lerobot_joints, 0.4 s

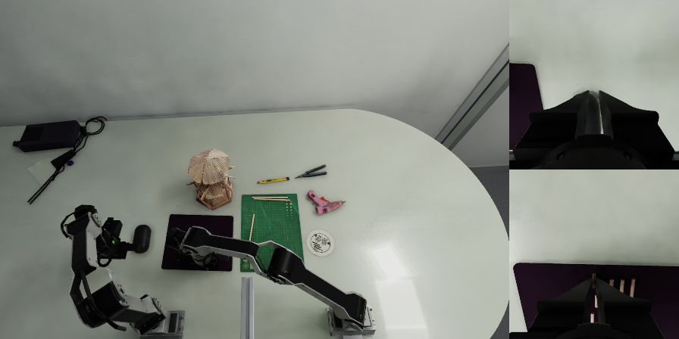R joints 68 143 117 -59 1 69, 185 168 15, 3 6 -100, 1 100 6, 3. L joints 36 85 54 -59 -1 36, 192 428 95, -1 0 -100, 2 100 0, 12. Camera -106 -19 1015, 56 0 -83, -2 -100 -2
{"right_j1.pos": 68.4, "right_j2.pos": 143.4, "right_j3.pos": 116.9, "right_j4.pos": -59.2, "right_j5.pos": 0.5, "right_j6.pos": 68.9, "right_grip.pos": 3, "left_j1.pos": 35.7, "left_j2.pos": 85.0, "left_j3.pos": 53.7, "left_j4.pos": -58.8, "left_j5.pos": -0.6, "left_j6.pos": 36.5, "left_grip.pos": 13}

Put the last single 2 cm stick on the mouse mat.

{"right_j1.pos": 68.2, "right_j2.pos": 143.2, "right_j3.pos": 116.6, "right_j4.pos": -59.0, "right_j5.pos": 0.5, "right_j6.pos": 69.3, "right_grip.pos": 21, "left_j1.pos": 35.7, "left_j2.pos": 85.0, "left_j3.pos": 53.7, "left_j4.pos": -58.8, "left_j5.pos": -0.6, "left_j6.pos": 36.5, "left_grip.pos": 14}
